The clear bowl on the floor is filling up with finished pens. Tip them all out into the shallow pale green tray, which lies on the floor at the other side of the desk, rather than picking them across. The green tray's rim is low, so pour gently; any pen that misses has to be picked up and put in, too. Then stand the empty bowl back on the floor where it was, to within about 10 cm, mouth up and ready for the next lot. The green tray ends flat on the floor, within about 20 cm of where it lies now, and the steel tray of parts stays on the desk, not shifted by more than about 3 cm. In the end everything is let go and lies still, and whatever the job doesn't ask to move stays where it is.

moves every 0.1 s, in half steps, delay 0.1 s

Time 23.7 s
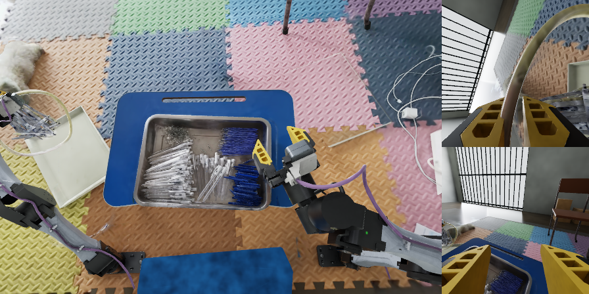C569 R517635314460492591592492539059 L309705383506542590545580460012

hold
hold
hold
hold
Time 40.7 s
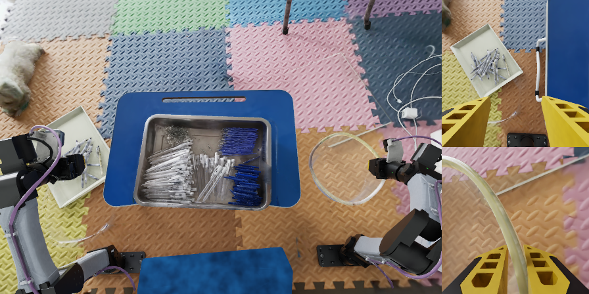C569 R619755335478583551598520508014 L378696321497587549600501505059

R488518517509488495490 L502516493492500496500
R485510509509488498490 L501504494
R482506506506488501490
R481506505503488500490
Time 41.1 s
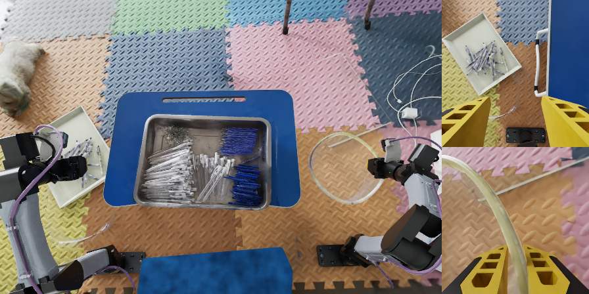C569 R620756336480582553598518509014 L378698320498589546600500504059

R480504503503488500490
R481504502503488500490
R483506501501490502490
R486504498502492503490
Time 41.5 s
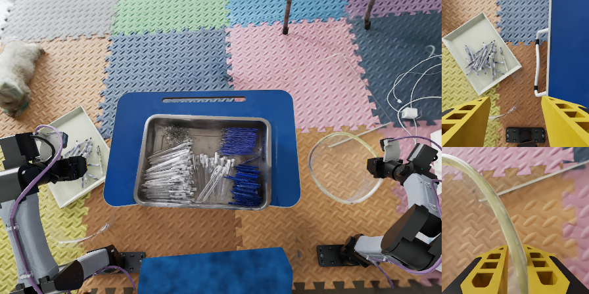C569 R619756337480582553598517512014 L378698320498589546600500504059

R487504500502494503490
R492502499
R496500501
hold
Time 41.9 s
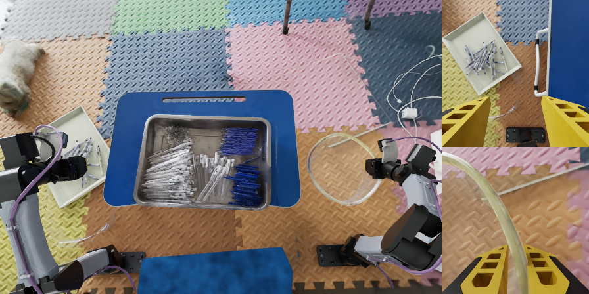C569 R618757337478582554597517514014 L378698320498589546600500504059

hold
hold
hold
R501492494498500501532
R504484489498500501532
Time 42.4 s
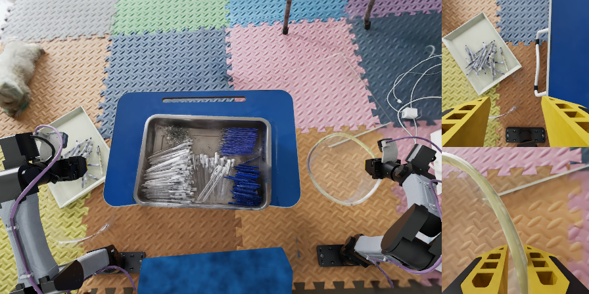C569 R618757337477581554597518515020 L378698320498589546600500504059

R510460474498500501539
R516438462497502500516
R528398451499502496508
R533366444502502493500
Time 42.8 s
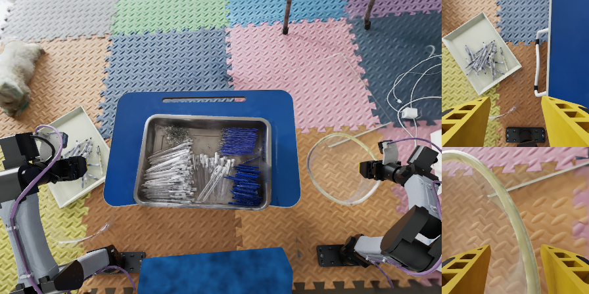C569 R617754334474581552597521516059 L378698320498589546600500504059

R525376448
R509404450
R494450456490498503500
R493474465490500503500
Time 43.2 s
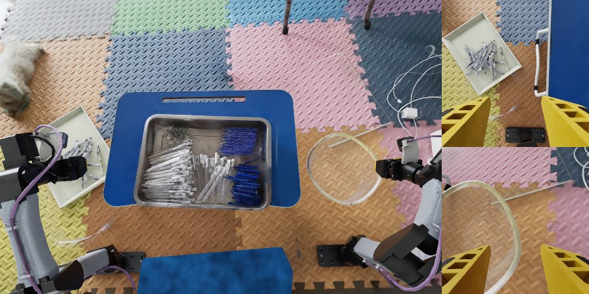C569 R622737330477580556597517517059 L378698320498589546600500504059

R496482472493502501500
R503480480
R506478485
R506476485
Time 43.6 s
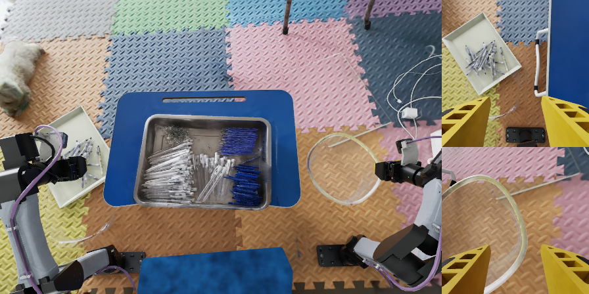C569 R621737328475581553597519517059 L378698320498589546600500504059

R509478488
R507484492
R505494494
R503502498
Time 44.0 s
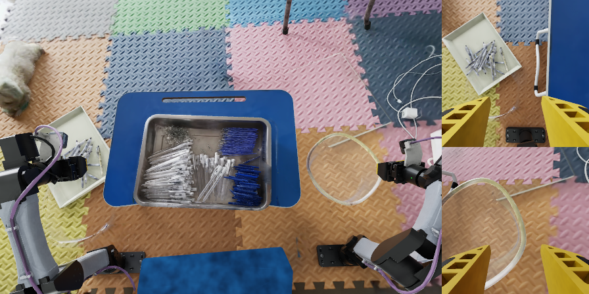C569 R621734327476580554597518516059 L378698320498589546600500504059

R503504498
R504502499
R503502500
hold
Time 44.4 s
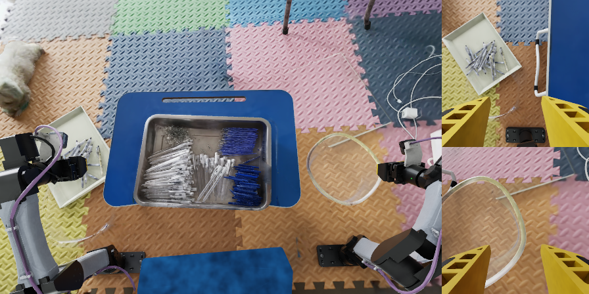C569 R622734327477581554597518516059 L378698320498589546600500504059

hold
hold
hold
hold
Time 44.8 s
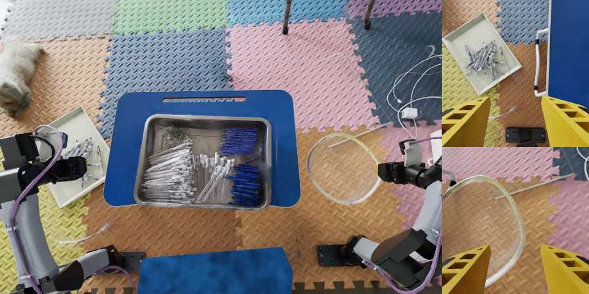C569 R622734326477581553597517515059 L378698320498589546600500504059

hold
hold
hold
hold
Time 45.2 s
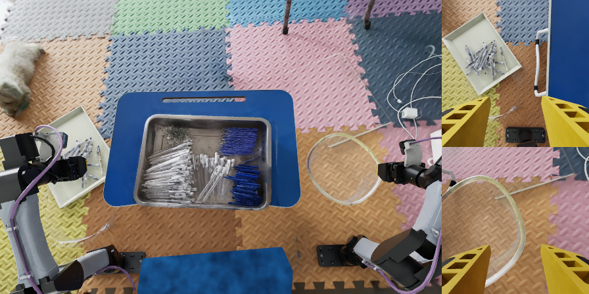C569 R622734326477581553597517515059 L378698320498589546600500504059

hold
hold
hold
hold
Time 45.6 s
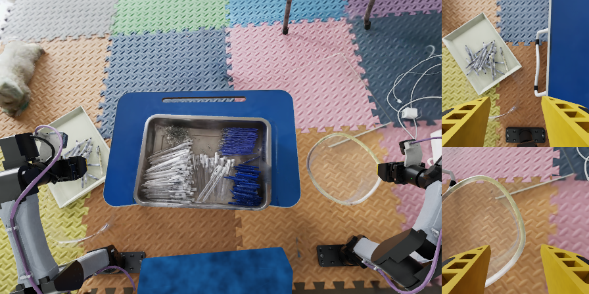C569 R622734326477581553597517515059 L378698320498589546600500504059

done
